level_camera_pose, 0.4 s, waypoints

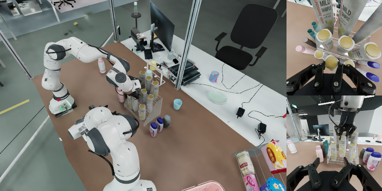R -239 1031 756, 61 23 76, 78 0 -62, 88. L -63 1002 854, 21 92 35, 86 0 -50, 43. Camera 1262, 0 76 65, 100 0 0
R440758439561523576578500438088 L484750463521592535586500450043

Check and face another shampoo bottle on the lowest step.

L486757465510591540597500477004
